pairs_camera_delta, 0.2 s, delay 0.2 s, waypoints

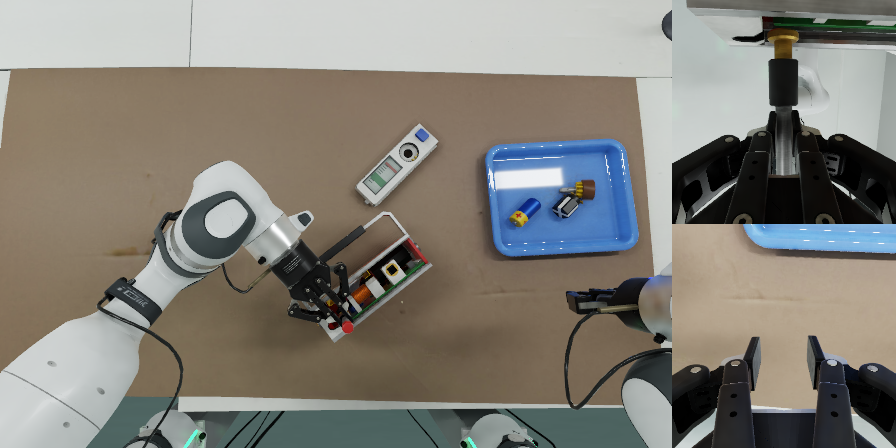R 433 127 634, 0 11 99, 100 -9 1, 38. L 15 172 654, 64 75 17, 75 -65 8, 14. Camera 867, 0 -11 -99

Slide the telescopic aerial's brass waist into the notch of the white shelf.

R: position x=+0 y=+0 z=+0 rotation rx=-0.1 ry=+0.0 rz=-0.2 grip=+1 | L: position x=-7 y=+6 z=+10 rotation rx=+1.2 ry=+1.4 rz=+0.5 grip=-14
